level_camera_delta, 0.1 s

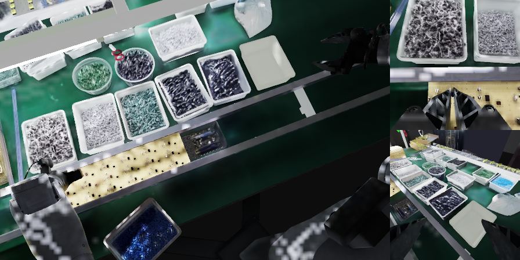R 356 744 537, -73 57 38, 46 -1 89, 78. L -397 946 223, -17 90 41, 93 0 37, 3. Camera 1058, 0 93 37, 100 0 0

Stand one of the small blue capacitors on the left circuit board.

L498504505500500500497
